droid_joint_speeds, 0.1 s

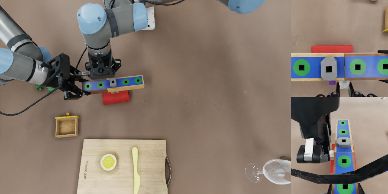R joints 46 -62 71 -18 138 -11, 499 -180 99, -7 64 -76, 99 11 0, 49. L joints -27 -156 -67 -91 -108 -77, 446 -106 101, 1 -2 -100, 10 -99 2, 20. Camera 848 10 803, -39 5 -92, 5 100 4

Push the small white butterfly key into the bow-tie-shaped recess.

[0.00, 0.00, 0.00, 0.00, 0.00, 0.00, 0.91, -0.01, 0.00, 0.01, -0.01, -0.01, 0.01, 1.00]
